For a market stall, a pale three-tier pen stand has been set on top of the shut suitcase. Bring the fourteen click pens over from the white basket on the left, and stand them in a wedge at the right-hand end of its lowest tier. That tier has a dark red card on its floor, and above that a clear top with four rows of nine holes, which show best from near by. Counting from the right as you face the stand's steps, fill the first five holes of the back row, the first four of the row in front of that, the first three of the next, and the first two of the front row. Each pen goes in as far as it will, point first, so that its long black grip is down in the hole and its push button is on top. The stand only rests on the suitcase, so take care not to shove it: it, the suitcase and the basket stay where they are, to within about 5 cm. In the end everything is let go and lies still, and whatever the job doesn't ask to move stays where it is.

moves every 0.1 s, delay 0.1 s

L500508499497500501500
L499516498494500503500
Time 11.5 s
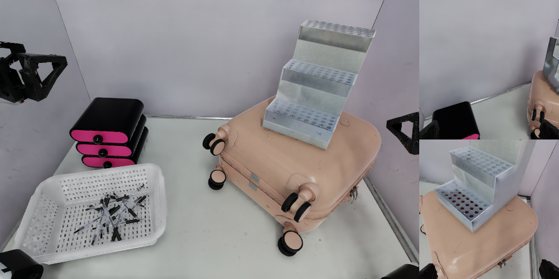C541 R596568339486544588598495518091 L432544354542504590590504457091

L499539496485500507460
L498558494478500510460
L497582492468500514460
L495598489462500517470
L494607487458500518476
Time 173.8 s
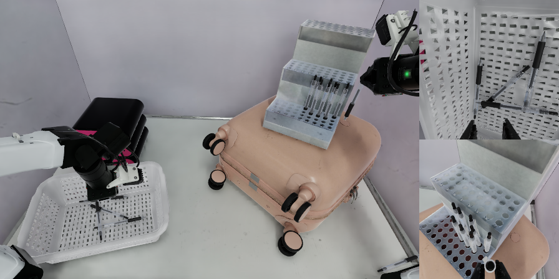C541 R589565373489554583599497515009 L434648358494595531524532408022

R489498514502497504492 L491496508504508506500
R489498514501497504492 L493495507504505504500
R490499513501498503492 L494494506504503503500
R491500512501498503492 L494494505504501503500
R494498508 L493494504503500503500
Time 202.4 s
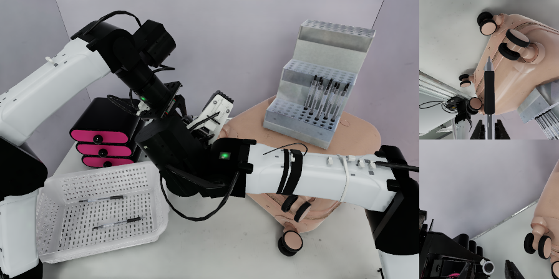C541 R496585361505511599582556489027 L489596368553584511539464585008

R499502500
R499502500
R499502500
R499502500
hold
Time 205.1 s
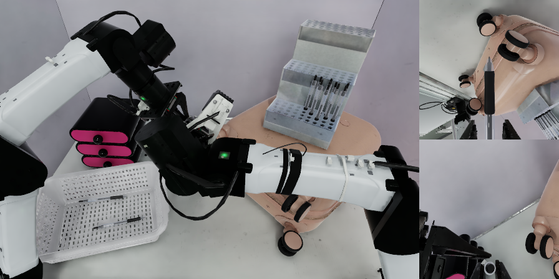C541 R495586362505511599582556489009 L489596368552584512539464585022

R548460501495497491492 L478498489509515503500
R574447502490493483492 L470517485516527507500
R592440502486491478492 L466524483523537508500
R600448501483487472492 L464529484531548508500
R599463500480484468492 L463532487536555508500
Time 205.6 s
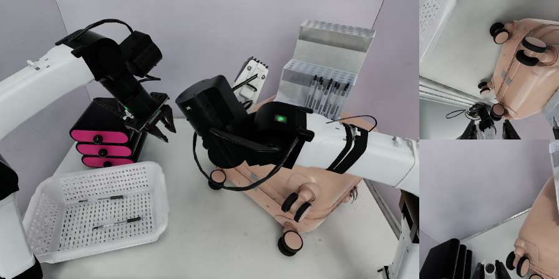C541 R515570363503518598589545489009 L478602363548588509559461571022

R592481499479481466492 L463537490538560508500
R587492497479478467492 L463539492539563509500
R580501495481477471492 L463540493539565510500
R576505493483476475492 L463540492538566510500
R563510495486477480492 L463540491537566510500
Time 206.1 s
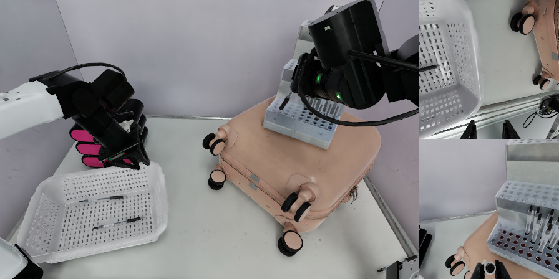C541 R554558365498538592599515496009 L462620356544589509589455505022

R550514498488478483492 L462541491536566510500
R533516507490480488492 L465539492533564510500
R522517515492482491492 L467536493531561509500
R510516520494484495492 L472531494527556508500
R501512523497486498492 L475529494524551507500
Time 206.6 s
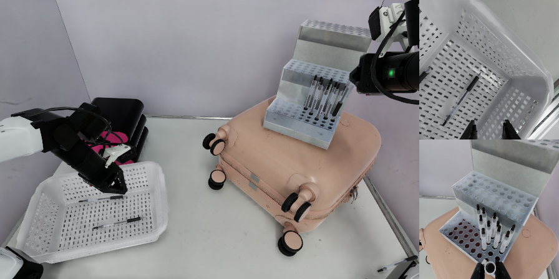C541 R580561368494551586600500507009 L447636350540591509571475434022

R493504522500488501492 L480523495521544506500
R490501523502491502492 L483520496518538505500
R489499519503493502492 L488514497514531503500
R490498515503494502492 L491511498511525503500
R492495510504496502492 L495506499507518502500
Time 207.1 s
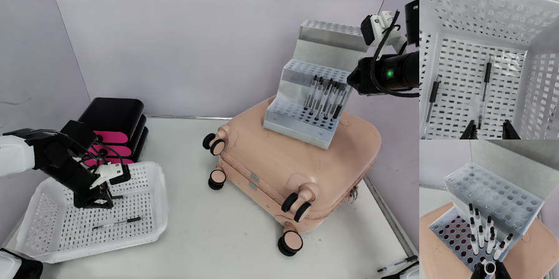C541 R581566374488555583599498516009 L439646347539592510535495406022

R493494508504497503492 L498504499505512501500
R493495507503497503492 L499501499503508500500
R494495506503498503492 L499501498502505500500
R494495506503498502492 L499501498500504500500
R496495506503499502492 L499501498500503500500
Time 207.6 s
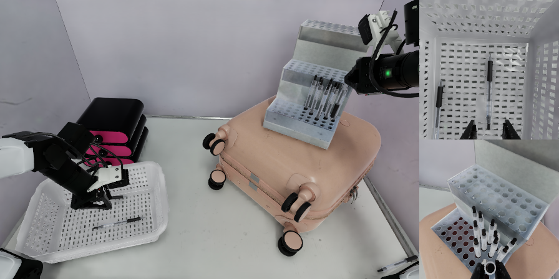C541 R581565374486554583599499517009 L438646347539592510527500404022

R497497504 L499501498
R498499503 L500501497
L501501497
L501501497
L501501497
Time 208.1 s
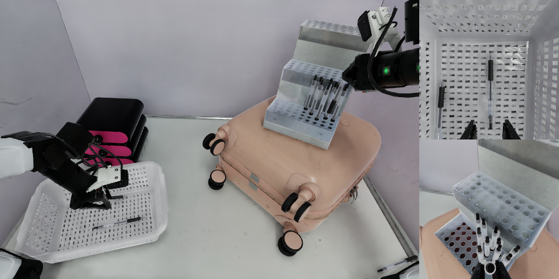C541 R580564376485551584598500518009 L438646348539592511525501403022

L500501497
L500501497
L500501498
L501500498
hold
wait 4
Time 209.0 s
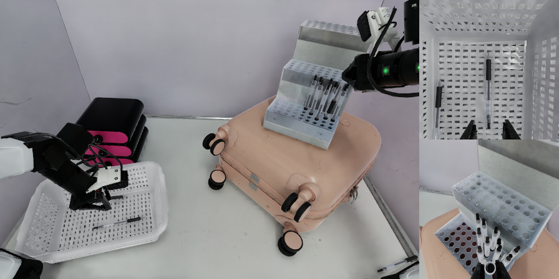C541 R580564376485552584598500518009 L438647347539592510524500403022

R500501499 L502506501500500500508
R499501498 L503513502499500501508
R499505498 L507525503499500502506
R498508498501500500492 L511534507
R498513498 L515538510
R499510498504500501492 L517538514504498501500
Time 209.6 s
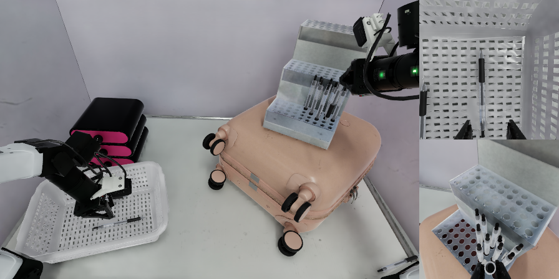C541 R579568376485554583598499518009 L439655345537593504523495403030

R501507497505501501492 L516532518506497501500
R501508497504501501492 L515527520507497500500
R501511498503501500492 L511520520508497501500
R501514499 L509516519508497501500
R501512501501501500492 L507512516507498501500
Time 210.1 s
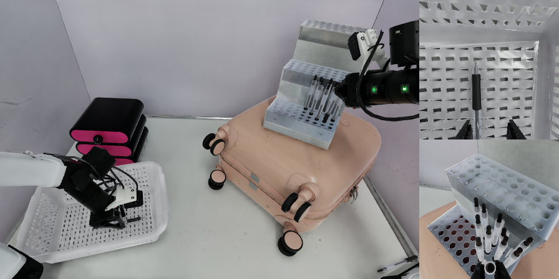C541 R579576376485553583598500518009 L444667346538593503523494403030

R501508501500501499492 L506510514506498501500
R501504502498501499492 L504509512506498502500
R499503503497500499492 L504509511505498502500
R499503503496500499492 L503509510505499502500
R499501503495500499492 L502508510504498502500
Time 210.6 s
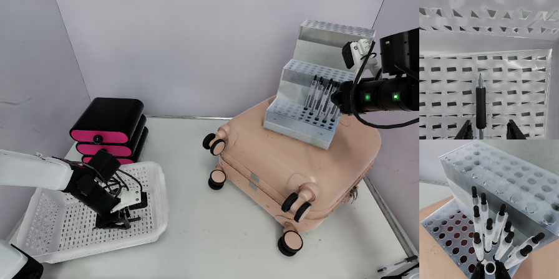C541 R579580377485556582598499518009 L446671347539592505524495403030

R500499501497500500492 L502507509504499502500
L501505508504499502500
L500505506503499503500
L500505505503499503500
R500498499 L499505505503499503500
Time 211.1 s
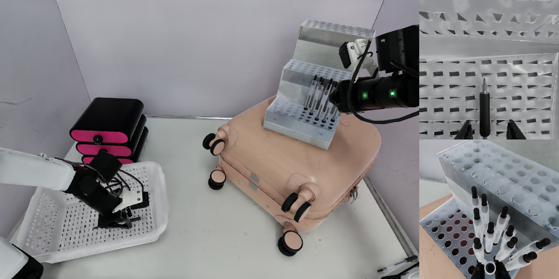C541 R579580378485557581598499518009 L447671348539592506524497403030

L499505505503499503500
L498505504502498503500
R500499499 L498505504502498503500
R501499499 L497505502501499503500
R500499499 L497504501500499503500
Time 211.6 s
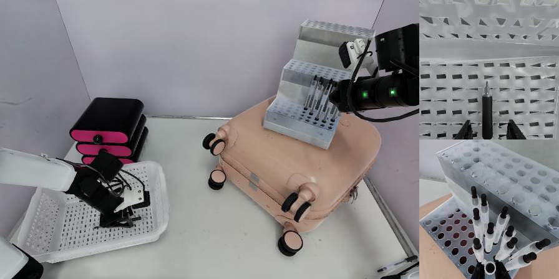C541 R579580378486558580598499518009 L448671350539592509524499403030

L496504500
L496504500
L496504500
L496504500
L496504500
L496504500
L496504500
L496504499
L496504499
R500499499500500500514 L496503500500499503469
R500499499500500500508 L496501499500499503469
R500497497500500500507 L496502497498499502483
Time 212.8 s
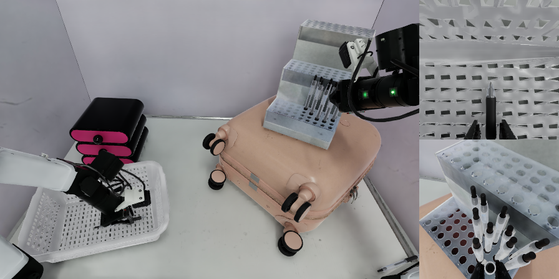C541 R579580378486558580598499518014 L448671351539592510525500403012

R500494495 L496501496498500502493
R502488489 L495495496498500502493
R503484484 L494489496498500502493
R502482479502501501500 L491474495
R499481477502502501500 L489458495
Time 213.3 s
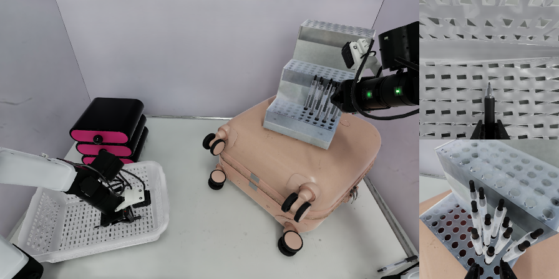C541 R579578375486560579598500518017 L447671350538592509525500403008

R488487479503506502500 L491442499
R479493484502509502500 L494431505
R464500488504515505529 L499428506499494498493
R456503491505520507529 L503427504495488497493
R449506494508524509519 L513427506488474495493
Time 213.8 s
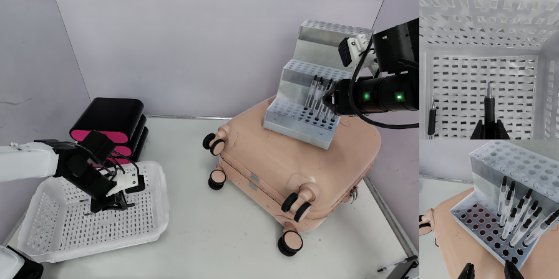C541 R566574365484557581599505516044 L446650352537592511529499404008

R447505496511527511500 L521426509483461492493
R448503496515528514500 L530431511477449489493
R448498496518528517500 L535440512472440487493
R447495495521527520500 L537450513467434485493
R444492495523525523500 L539453514466432484493
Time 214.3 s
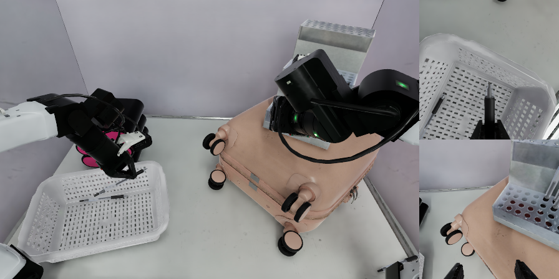C541 R539580360495548588599516497045 L458627359541591513572477435008

R444492495524522524500 L541453516465431483493
R444492494524519524500 L542452517465431482493
R449492494523516522500 L543452517464433481493
R452491493522514521500 L542452516464435481493
R459491493519512518500 L538455513465441482493
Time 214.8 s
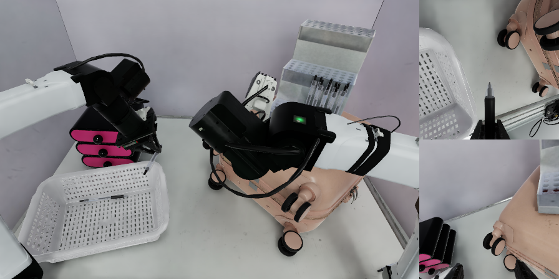C541 R513582357500528596591541488045 L474613369545588514586453517008

R464491493517510516500 L535457510466446483493
R472492494514508512500 L529462506469454485493
R477494494511507508500 L525465504472460487493
R484494495508506505500 L519470501477469490493
R488495496506505502500 L515473499481475491493
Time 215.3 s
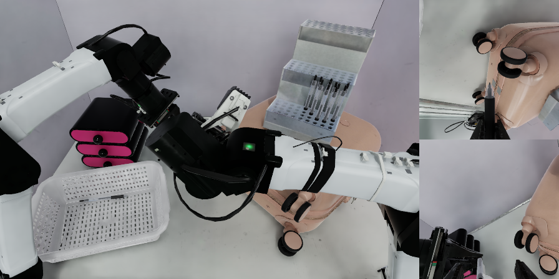C541 R500581356501515599582556490045 L487603376551585513553457573008

R496499503505505499500 L510478495486483493493
R500501509504504497500 L506480493490489495493
R502502516504504497500 L503483492494495496493
R503507521503504494500 L501484492496498496493
R506507525502504493500 L499487491497500497493
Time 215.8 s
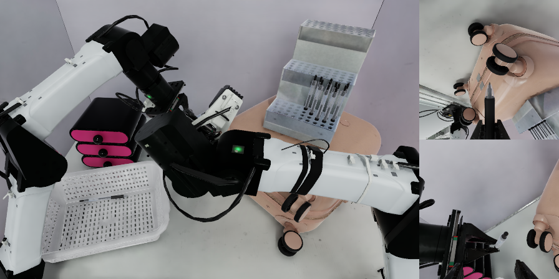C541 R497581358502513599580560491045 L490601377551585512540464585008

R507504525501503495500 L500487492499501496493
R504504519501501495500 L501486494500501496493
R502507513500500494500 L501486494500501496493
R501507507500499494500 L500486494501501496493
R502504504500500495500 L500488496501501497493
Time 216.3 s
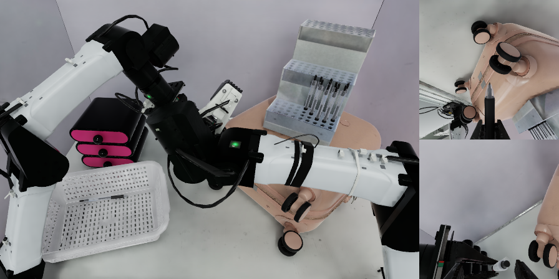C541 R498581365505511599579560490045 L490600376552585511539466585008

R502505502500500495500 L499491497
R503505502499500494500 L498492498
R503506502499500494500 L499493498
R504506502499500494500 L498496499
R504506502499500494500 L498496499
